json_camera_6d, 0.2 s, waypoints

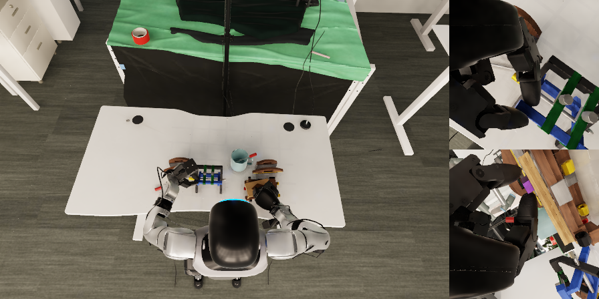R 181 170 1134, 25 -47 85, -95 -28 12, 20, tips 4 69 130, 2 98 125, -44 44 62. L -121 135 1108, 63 57 52, 1 67 -75, 12, tips 18 -71 128, 17 -87 130, -33 -36 59. Camera 1129, 2 -50 -87
{"right": {"position": [0.181, 0.170, 1.134], "rotation": [-0.177, 0.839, 0.515, -0.953, -0.277, 0.124], "gripper": 0.020, "thumb": [0.004, 0.069, 0.130], "index": [0.002, 0.098, 0.125], "middle": [-0.044, 0.044, 0.062]}, "left": {"position": [-0.121, 0.135, 1.108], "rotation": [0.774, -0.479, -0.415, 0.011, 0.665, -0.747], "gripper": 0.012, "thumb": [0.018, -0.071, 0.128], "index": [0.017, -0.087, 0.130], "middle": [-0.033, -0.036, 0.059]}}

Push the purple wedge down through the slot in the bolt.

{"right": {"position": [0.181, 0.170, 1.134], "rotation": [-0.177, 0.839, 0.515, -0.953, -0.277, 0.124], "gripper": 0.023, "thumb": [0.004, 0.069, 0.130], "index": [0.002, 0.097, 0.125], "middle": [-0.044, 0.044, 0.062]}, "left": {"position": [-0.121, 0.135, 1.108], "rotation": [0.774, -0.477, -0.415, 0.010, 0.666, -0.746], "gripper": 0.000, "thumb": [0.018, -0.072, 0.127], "index": [0.017, -0.088, 0.130], "middle": [-0.033, -0.036, 0.059]}}
